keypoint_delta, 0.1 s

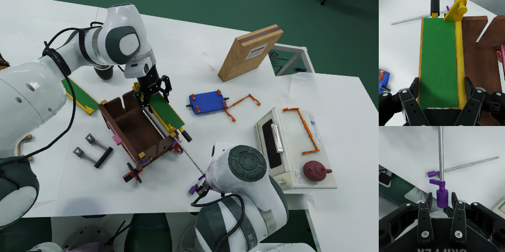R 197 653 110, 9 99 6, 78 -11 61, 40. L 5 648 390, 37 85 -38, -77 6 -63, 73. Camera 868, 17 89 43, 98 -19 0

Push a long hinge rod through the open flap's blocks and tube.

R502500496491499498498500505 L500500500531498525469502475
